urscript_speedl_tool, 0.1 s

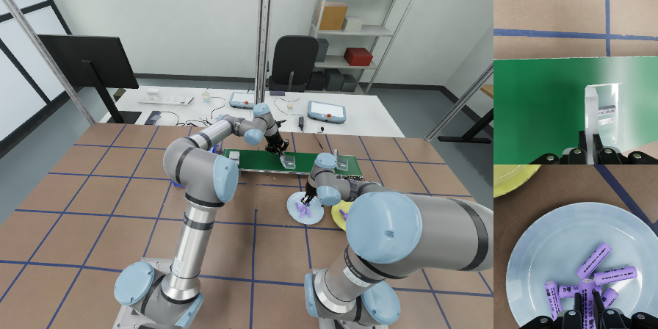R 312 877 517, -1 100 0, -69 0 -72, 14. L 202 803 775, 42 90 -3, 90 -43 -7, 9. Camera 936, 1 75 66, 100 -2 0

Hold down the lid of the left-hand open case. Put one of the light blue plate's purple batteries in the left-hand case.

speedl(in_tool([0.000, 0.001, -0.015, 0.00, 0.00, 0.00]), a=5) # right
rq_move(255) # right
speedl(in_tool([0.000, 0.000, 0.000, 0.00, 0.00, 0.00]), a=5) # left
rq_move(255) # left
